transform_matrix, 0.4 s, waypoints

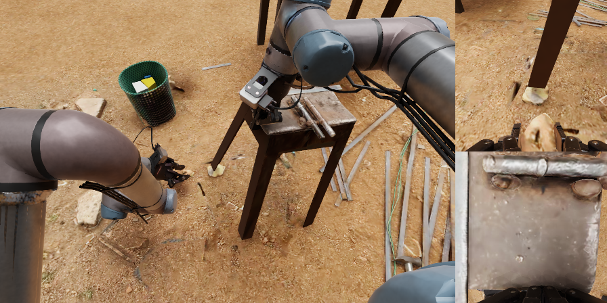R 518 -56 456, -7 22 -97, -96 -29 0, 1. L 619 175 81, 31 -63 -71, -90 -43 -2, 42. Camera 78 34 961, 58 -3 -81, -5 -100 0
right matrix: 0.279 -0.958 -0.071 0.518 -0.932 -0.287 0.222 -0.056 -0.232 0.004 -0.973 0.456; gripper: 0.001
left matrix: 0.289 -0.905 0.312 0.619 -0.645 -0.425 -0.635 0.175 0.707 -0.018 -0.707 0.081; gripper: 0.042

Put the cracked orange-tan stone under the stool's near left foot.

right matrix: 0.279 -0.958 -0.071 0.518 -0.932 -0.287 0.221 -0.057 -0.232 0.004 -0.973 0.456; gripper: 0.000
left matrix: 0.166 -0.970 0.175 0.484 -0.689 -0.241 -0.683 0.076 0.705 -0.007 -0.709 0.037; gripper: 0.002
